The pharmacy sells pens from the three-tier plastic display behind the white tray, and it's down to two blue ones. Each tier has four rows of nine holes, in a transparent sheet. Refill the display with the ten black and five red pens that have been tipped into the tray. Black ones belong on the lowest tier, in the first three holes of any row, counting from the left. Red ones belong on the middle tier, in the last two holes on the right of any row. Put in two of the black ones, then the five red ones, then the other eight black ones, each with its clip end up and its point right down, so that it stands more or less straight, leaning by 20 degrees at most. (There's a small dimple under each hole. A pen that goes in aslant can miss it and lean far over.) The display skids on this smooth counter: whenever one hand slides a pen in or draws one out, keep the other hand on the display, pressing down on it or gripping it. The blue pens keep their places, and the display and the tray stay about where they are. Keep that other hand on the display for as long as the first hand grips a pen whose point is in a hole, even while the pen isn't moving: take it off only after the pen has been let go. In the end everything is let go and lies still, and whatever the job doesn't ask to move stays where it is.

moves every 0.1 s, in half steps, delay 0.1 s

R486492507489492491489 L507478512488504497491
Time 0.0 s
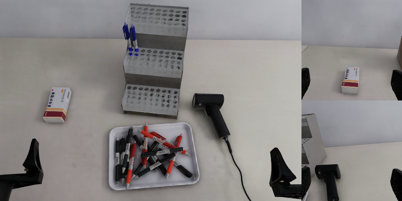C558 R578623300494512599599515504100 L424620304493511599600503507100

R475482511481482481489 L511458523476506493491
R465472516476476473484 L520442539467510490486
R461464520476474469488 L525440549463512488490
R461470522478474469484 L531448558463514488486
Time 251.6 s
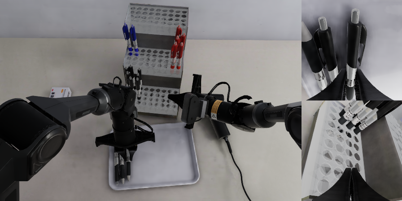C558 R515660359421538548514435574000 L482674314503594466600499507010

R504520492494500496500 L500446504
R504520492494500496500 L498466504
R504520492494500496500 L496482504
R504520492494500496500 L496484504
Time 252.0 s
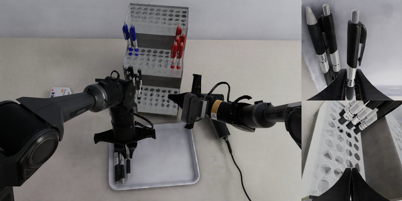C558 R515660359421538548514435574000 L483669314504594465600499507010

R504520492494500496500 L496484504
R504520492494500496500 L496486504
R504520492494500496500 L498488504
R504520492494500496500 L498492504
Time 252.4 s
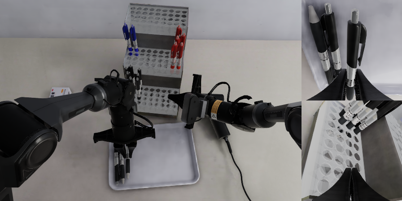C558 R515660359421538548514435574000 L482668314503594466600499507009

R504520492494500496500 L500496502
R504520492494500496500
R504520492494500496500
R504520492494500496500
R504520492494500496500
R504520492494500496500 L483484513516500499491
R504520492494500496500 L468468528532500496491
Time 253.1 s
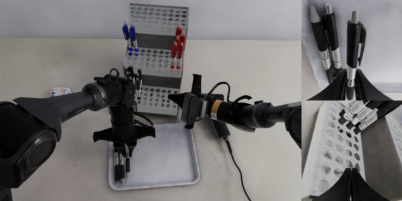C558 R515660359421538548514435574000 L482666314503594467600499507009

R504520492494500496500 L456460537544502496491
R504520492494500496500 L450458543548500495491
R502520492494500496500 L450458541550502495491
R504520492494500496500 L450458539550502493491
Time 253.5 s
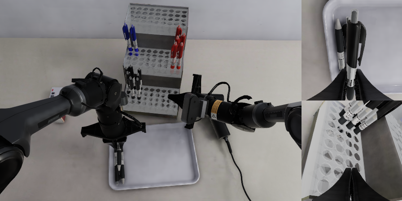C558 R515660359421538548514435574000 L475658319505599491600495504009

R504520492494500496500 L452456537550502493491
R504520492494500496500 L452454535550504493491
R504520492494500496500 L454452533550504495491
R504520492494500496500 L456452531550506495491
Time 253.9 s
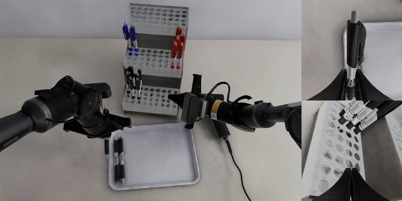C558 R515660359421538548514435574000 L467649324509598518600491501009

R504520492494500496500 L458458540550506497491
R504520492494500496500 L461464552550506497491
R504520492494500496500 L464470566550508499491
R504520492494500496500 L466470574552510501491
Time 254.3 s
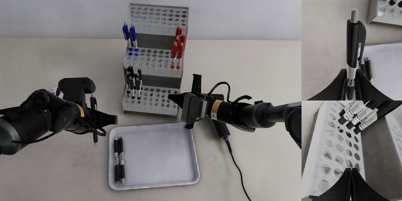C558 R515660359421538548514435574000 L461643329511591540599490496009

R504520492494500496500 L472468574552514503491
R504520492494500496500 L476464571550516503491
R504520492494500496500 L484460563548518501491
R504520492494500496500 L489458555548520501491
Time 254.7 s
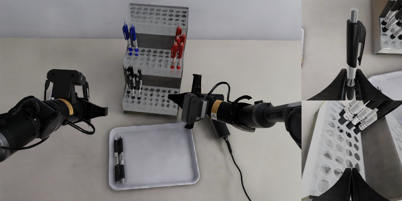C558 R515660359421538548514435574000 L455638341513576564599494486009

R504520492494500496500 L496456544548524501491
R502520492494500496500 L502454536546528499491
R504520492494500496500 L509452524544530498491
R504520492494500496500 L515452515542532498491
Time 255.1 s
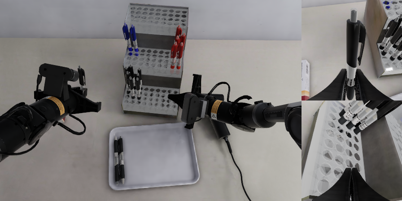C558 R515660359421538548514435574000 L454633347520561577597500474010

R504520492494500496500 L527460509538534496491
R504520492494500496500 L534468506536536496491
R504520492494500496500 L549492513528542494491
R504520492494500496500 L559516523520546495491
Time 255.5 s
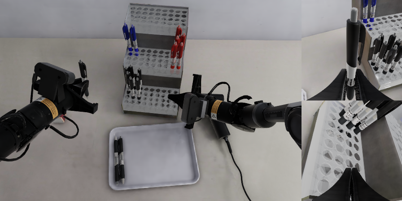C558 R515660359421538548514435574000 L458626350538542582589506456010

R502520492494500496500 L565544524510550491491
R504520492494500496500 L567550524507550488491
R504520492494500496500 L565550518503546484491
R504520492494500496500 L559546513503542484491
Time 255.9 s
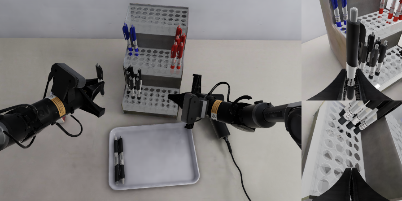C558 R515660359421538548514435574000 L468635354560539570575504434010

R504520492494500496500 L540530508503530488491
R504520492494500496500 L535518512503518490491
R504520492494500496500 L533512516504510492491
R504520492494500496500 L533512518502508492491
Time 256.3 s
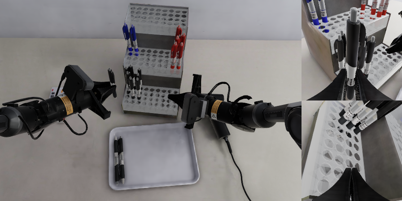C558 R515660359421538548514435574000 L473640355569536563567501426010

R504520492494500496500 L531510516502506492491
R504520492494500496500 L527504515502504494491
R504520492494500496500 L525500515502502494491
R504520492494500496500 L523500513502502494491
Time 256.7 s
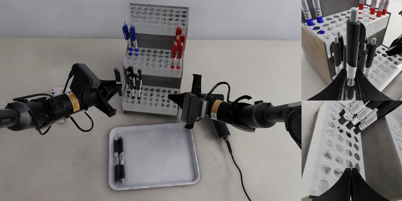C558 R515660359421538548514435574000 L477642358571535561565500424010

R504520492494500496500 L519504513
R504520492494500496500 L517506513
R504520492494500496500 L515506511
R504520492494500496500 L510506507
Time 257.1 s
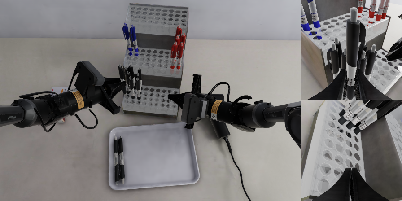C558 R515660359421538548514435574000 L479642360572534561565500424010

R504520492494500496500 L506506506
R504520492494500496500 L504504504
R504520492494500496500 L502504502
R504520492494500496500 L502504502
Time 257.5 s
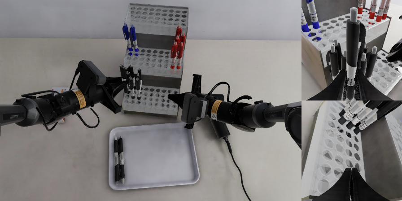C558 R515660359421538548514435574000 L480642360572534561565499424010

R504520492494500496500 L502504502
R504520492494500496500 L504502502
R504520492494500496500
R504520492494500496500 L504498500
R504520492494500496500 L502496500
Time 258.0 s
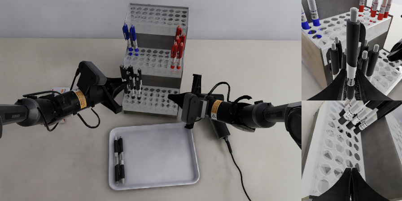C558 R515660359421538548514435574000 L480643361572534561565499424010

R502520492494500496500 L502496500
R504520492494500496500
R504520492494500496500
R504520492494500496500
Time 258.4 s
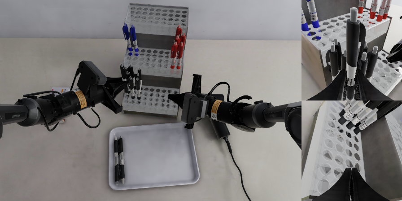C558 R515660359421538548514435574000 L480642361572534561565499424010

R504520492494500496500
R504520492494500496500 L498508500
R504520492494500496500 L496514498500500502491
R504520492494500496500 L496522498
R504520492494500496500 L496528498
R504520492494500496500 L496534498
